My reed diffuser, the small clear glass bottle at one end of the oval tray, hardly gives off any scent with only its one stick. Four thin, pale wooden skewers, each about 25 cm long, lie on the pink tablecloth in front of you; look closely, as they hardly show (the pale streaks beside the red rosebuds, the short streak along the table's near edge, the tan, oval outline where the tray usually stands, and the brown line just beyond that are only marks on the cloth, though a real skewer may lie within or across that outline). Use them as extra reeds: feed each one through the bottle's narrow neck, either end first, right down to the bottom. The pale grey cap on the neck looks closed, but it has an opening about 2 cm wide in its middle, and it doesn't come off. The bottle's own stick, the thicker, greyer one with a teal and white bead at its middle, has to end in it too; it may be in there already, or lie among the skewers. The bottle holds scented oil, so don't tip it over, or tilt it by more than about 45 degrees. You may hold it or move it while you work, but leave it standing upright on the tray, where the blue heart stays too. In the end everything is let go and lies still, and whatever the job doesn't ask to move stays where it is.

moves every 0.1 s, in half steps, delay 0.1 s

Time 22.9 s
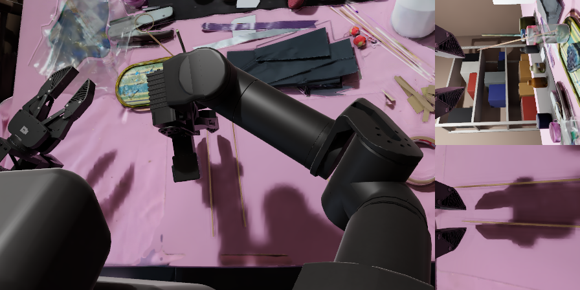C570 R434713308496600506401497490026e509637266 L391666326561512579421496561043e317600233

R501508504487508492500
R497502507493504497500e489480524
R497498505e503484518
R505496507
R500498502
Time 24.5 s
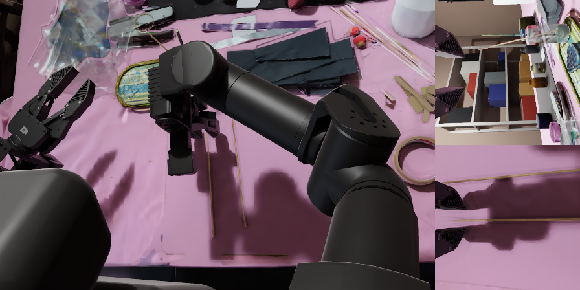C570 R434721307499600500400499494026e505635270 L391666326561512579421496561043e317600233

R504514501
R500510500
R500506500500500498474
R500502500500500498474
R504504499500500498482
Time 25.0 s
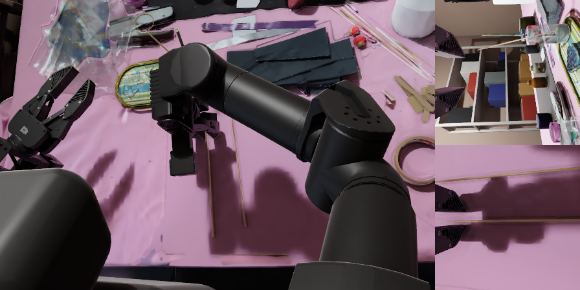C570 R434722307500600500400500494002e505634271 L391666326561512579421496561043e317600233

R504504499
R504504499
R504504499
R504504499
R500480502502498502499
R498458502504498501499
R485422508515492508499e542486508
R474400514524488513499e550482511
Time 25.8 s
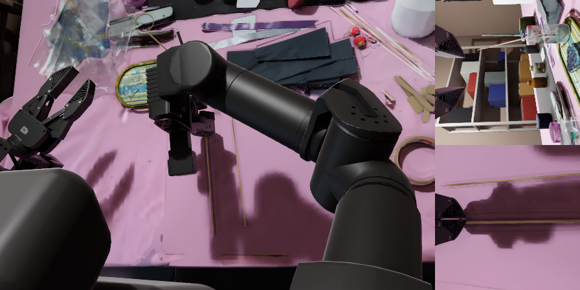C570 R433714308498600505400498492002e508633271 L391666326561512579421496561043e317600233

R477392519528484512499
R477392521528484512499
R478388531530486514499
R481386535532484514499
R483390539532484514499e535464521
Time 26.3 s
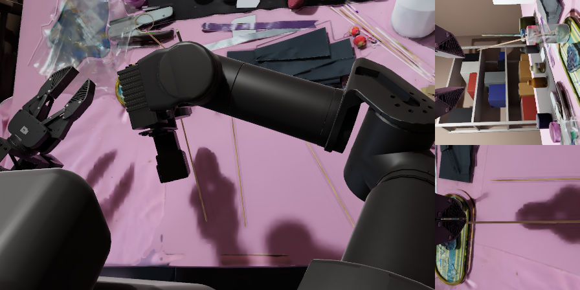C570 R428687314485595529403492476002e518628274 L391666326561512579421496561043e317600233

R486390542532484514499e536460523
R490396546534484513499
R490400546534482515499
R494406545534482515499
R496410545534484513499
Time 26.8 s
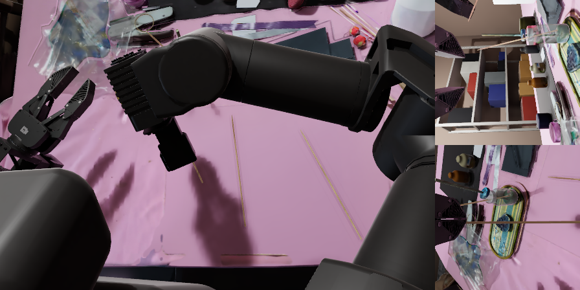C570 R425662324467579551409489459002e527621277 L391666326561512579421496561043e317600233

R498420543534484513499
R500426540532484514499
R505436538532484514499
R505440536534484513499
R508454529532484512499
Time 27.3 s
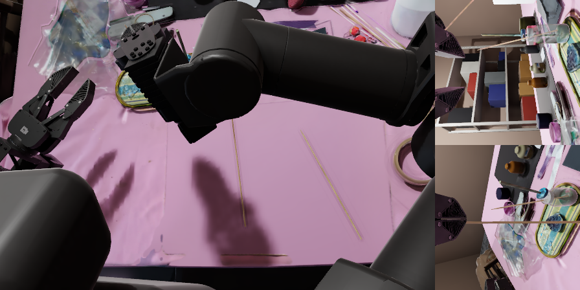C570 R424644335450556566418493443002e537616274 L391666326561512579421496561043e317600233

R507462523530484514499
R508472517530484514499
R510480511530484514499
R508496501526486510499
R508506497521488509499
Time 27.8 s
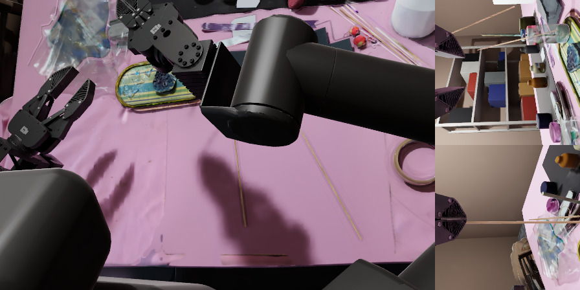C570 R425635340434529570428503431002e547616267 L391666326561512579421496561043e317600233

R502510498513492506499
R503514506507496503499
R499506504
R502506502
hold
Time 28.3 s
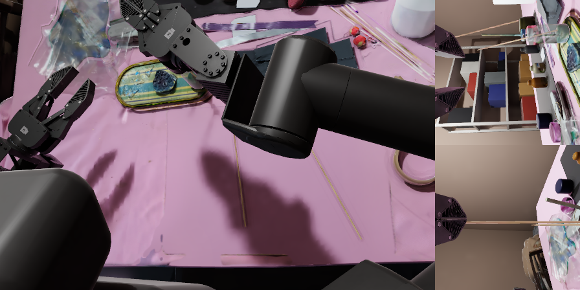C570 R426637340430521568431505428002e549618262 L391666326561512579421496561043e317600233

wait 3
R493498505503500504499
R487496508507500509499
R483502506510500511499
R485510506507500509499
R492516503503500506499
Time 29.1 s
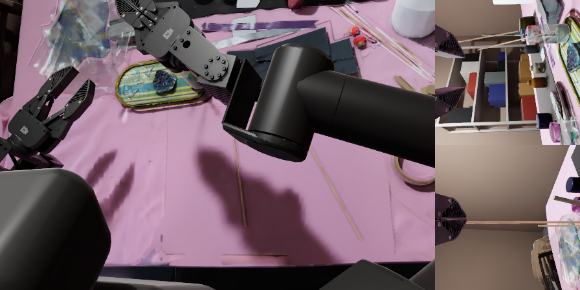C570 R423636342429512569431505428002e548621261 L391666326561512579421496561043e317600233

R498520500
R500528498
R501532496
R503544495
R506554497
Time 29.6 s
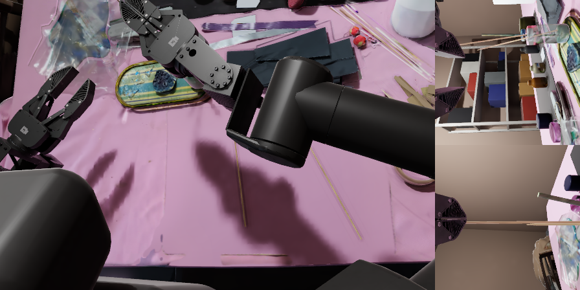C570 R423642342429511570431505428002e547624259 L391666326561512579421496561043e317600233

R505566495
R505568495
R505566495
R505562495
R503548495
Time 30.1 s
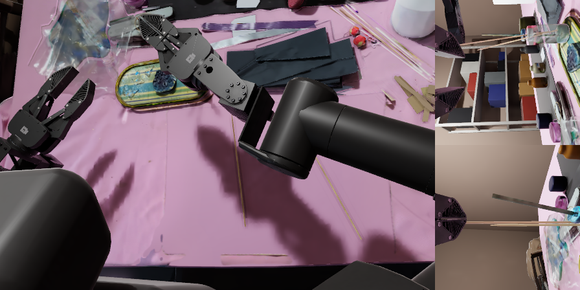C570 R425657341429511570430505428002e545628256 L391666326561512579421496561043e317600233

R501536496
R500518498500500500515
R500510498500500500515
R500500498500500500513
R500498498500498500505
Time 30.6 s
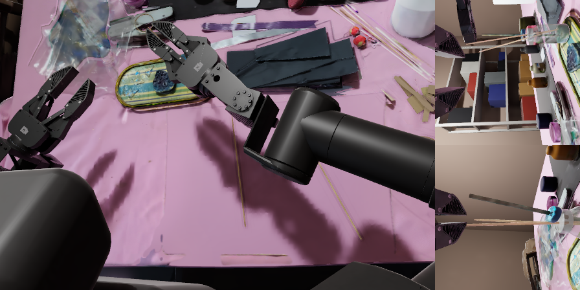C570 R426662341429511569431505428015e546629254 L391666326561512579421496561043e317600233

R512486486494502499500
R525476476489506495500e532482485
R537478462485508492500
R546492455479510491500
R539500460480508491500
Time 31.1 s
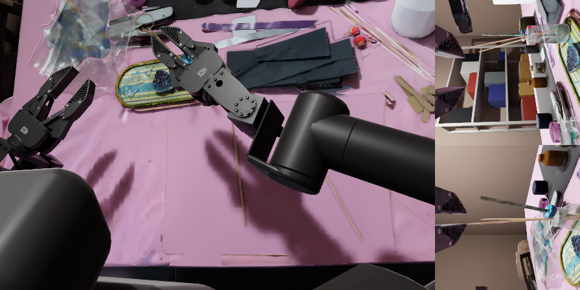C570 R433660333434524571427500432015e551626252 L391666326561512579421496561043e317600233

R533516465482508490500
R537534464480508491500
R534536467481508493500
R529546474480510491512
R525556474478510489512
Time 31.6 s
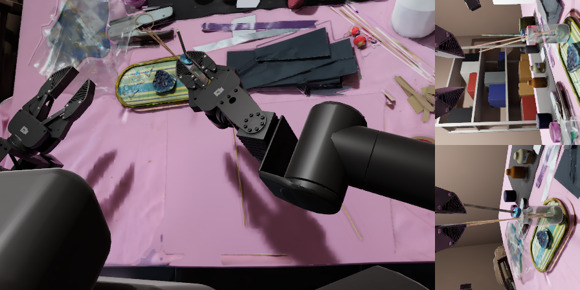C570 R441668325442541570421495438018e556622248 L391666326561512579421496561043e317600233

R519552477480508491509
R516554482480508491500
R514564484476510489500
R510554488480508491500
R507554493479510491500
